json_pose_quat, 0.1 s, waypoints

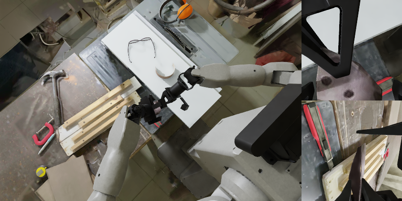R 378 38 141, 7 83 -55, 12 54 83, 11. L 377 71 130, -20 -54 -82, -92 39 -3, 89. Camera 280 203 1152, 14 -13 -98, -68 -73 0
{"right": {"position": [0.378, 0.038, 0.141], "rotation": [0.003, 0.073, 0.877, 0.475], "gripper": 0.011}, "left": {"position": [0.377, 0.071, 0.130], "rotation": [0.240, 0.522, -0.799, 0.178], "gripper": 0.089}}

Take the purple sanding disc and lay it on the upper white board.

{"right": {"position": [0.378, 0.025, 0.140], "rotation": [0.002, 0.073, 0.877, 0.474], "gripper": 0.000}, "left": {"position": [0.381, 0.094, 0.136], "rotation": [0.243, 0.500, -0.813, 0.170]}}
